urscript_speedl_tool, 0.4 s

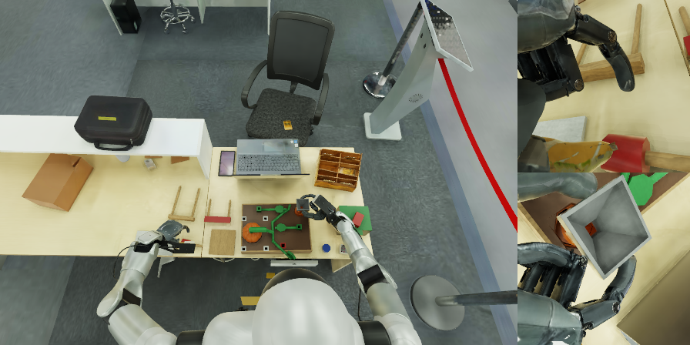R 193 1149 426, -94 35 3, 4 1 100, 54, tips 25 103 129, 19 163 137, 2 107 74, -20 110 78, -39 109 74. L -347 1224 303, 16 98 -14, -22 -11 -97, 47, tips 55 -105 119, 61 -159 129, 28 -105 68, 7 -114 72, -12 -119 68. Camera 1291, -1 89 46, 100 1 0

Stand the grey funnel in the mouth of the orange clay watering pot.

speedl(in_tool([0.000, 0.000, 0.000, 0.00, 0.00, 0.00]), a=5) # right
rq_move(233) # right
set_thumb([0.000, 0.000, 0.000]) # right
set_index([0.000, 0.000, 0.000]) # right
set_middle([0.000, 0.000, 0.000]) # right
set_ring([0.000, 0.000, 0.000]) # right
set_little([0.000, 0.000, 0.000]) # right
speedl(in_tool([-0.027, 0.007, 0.028, -0.11, 0.00, -0.14]), a=5) # left
rq_move(118) # left
set_thumb([0.000, 0.000, 0.000]) # left
set_index([0.000, 0.000, 0.000]) # left
set_middle([0.000, 0.000, 0.000]) # left
set_ring([0.000, 0.000, 0.000]) # left
set_little([0.000, 0.000, 0.000]) # left
